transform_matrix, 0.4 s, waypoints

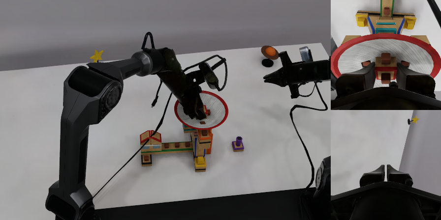R 418 -271 168, 51 64 -58, 53 29 80, 4. L 290 -33 188, 0 -49 -87, 100 1 0, 31. Camera -489 151 1047, 68 -7 -73, -11 -99 0
right matrix: -0.676 0.530 0.512 0.418 0.713 0.292 0.638 -0.271 0.189 0.796 -0.576 0.168; gripper: 0.004
left matrix: -0.014 1.000 0.005 0.290 0.874 0.015 -0.486 -0.033 -0.486 -0.003 -0.874 0.188; gripper: 0.031

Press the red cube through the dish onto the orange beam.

right matrix: -0.676 0.531 0.511 0.418 0.712 0.291 0.639 -0.271 0.190 0.796 -0.575 0.168; gripper: 0.044
left matrix: -0.018 1.000 0.007 0.291 0.870 0.019 -0.493 -0.034 -0.493 -0.003 -0.870 0.190; gripper: 0.044
